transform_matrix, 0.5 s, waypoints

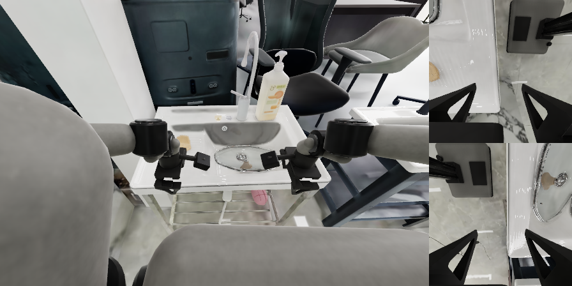R 344 -172 56, 0 1 -100, 100 1 0, 89. L 339 187 51, -1 2 -100, -100 -1 1, 89. Base. Camera 65 58 500, 69 2 -72, 2 -100 0
right matrix: -0.011 1.000 -0.004 0.344 1.000 0.011 0.011 -0.172 0.011 -0.004 -1.000 0.056; gripper: 0.089
left matrix: 0.013 -1.000 -0.015 0.339 -1.000 -0.014 0.015 0.187 -0.015 0.015 -1.000 0.051; gripper: 0.089
base: 0.000 0.000 0.000

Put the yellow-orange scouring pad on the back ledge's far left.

right matrix: -0.011 1.000 -0.004 0.344 1.000 0.011 0.011 -0.172 0.012 -0.004 -1.000 0.056
base: 0.025 -0.004 0.005
